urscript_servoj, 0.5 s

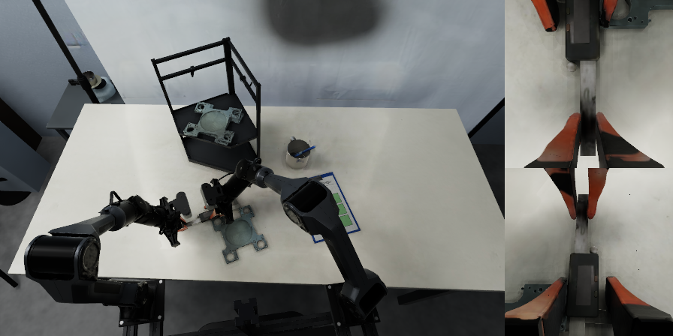R joints 35 136 -92 53 52 -106, 270 125 18, -27 59 -77, 92 39 -3, 40. L joints -6 87 -27 -37 28 96, 225 213 16, 14 -33 -93, -92 -38 0, 14. Camera -102 -38 920, 52 2 -86, 2 -100 -2
servoj([0.6154, 2.3706, -1.6011, 0.9192, 0.9158, -1.8551]) # right
rq_move(153) # right
servoj([-0.1093, 1.5127, -0.4677, -0.6478, 0.4942, 1.6781]) # left
rq_move(219) # left

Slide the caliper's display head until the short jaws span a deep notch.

servoj([0.5921, 2.2915, -1.5808, 0.8737, 0.9552, -1.7810]) # right
rq_move(152) # right
servoj([-0.1033, 1.5139, -0.4662, -0.6607, 0.4875, 1.6802]) # left
rq_move(255) # left
